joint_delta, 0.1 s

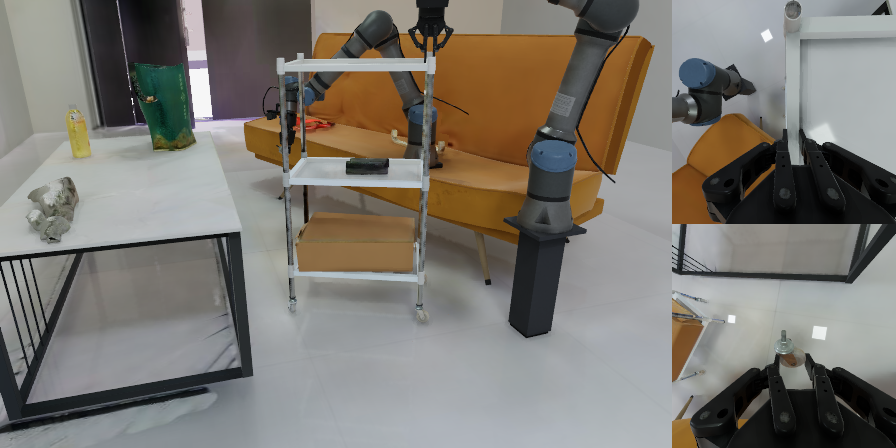R joints -115 -117 -106 -44 108 -33, 509 -681 380, 17 26 -95, 15 -96 -24, 40. L joints -125 -77 -82 -112 96 -99, 238 85 806, 4 9 -100, 89 -46 0, 18. Camera 1017 1517 910, -30 -88 -36, -95 32 -1

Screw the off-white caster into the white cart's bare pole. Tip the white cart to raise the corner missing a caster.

R544462442668541482460 L499540466508502499482
